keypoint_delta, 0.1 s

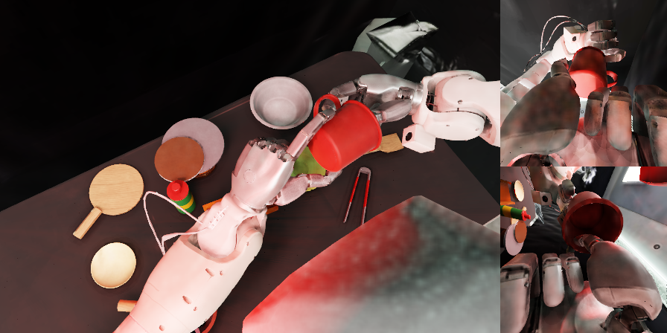R 141 509 306, -80 0 -60, 54 -42 -73, 1, tips -38 -92 190, -35 -97 189, -23 -78 100, -3 -80 92, 15 -86 82. L 123 504 257, 85 10 52, -23 -81 54, 93, tips -58 52 197, -60 161 194, -19 78 98, 0 79 92, 19 85 82. Camera 817, 0 92 40, 100 0 0

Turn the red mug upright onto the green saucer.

R496492505506524494501528500i500500500m500500500 L483498490498497502500504497t500500500i500500500m500500500r500500500
